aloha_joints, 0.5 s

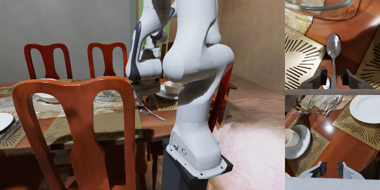R joints -42 8 0 -140 37 146 -29, 436 -266 160, -9 33 -94, 90 -38 -22, 22. L joints 11 15 -2 -159 7 173 32, 284 232 56, 0 1 -100, -54 -84 -1, 27. Camera -32 1017 465, 36 -84 -40, -92 -39 0
[0.190, 0.259, -0.032, -2.768, 0.116, 3.023, 0.561, 0.34, -0.732, 0.141, 0.007, -2.449, 0.640, 2.542, -0.505, 0.28]

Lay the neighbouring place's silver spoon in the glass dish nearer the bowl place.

[0.166, 0.318, -0.011, -2.752, 0.125, 3.069, 0.554, 0.35, -0.732, 0.141, 0.007, -2.449, 0.640, 2.542, -0.505, 0.30]
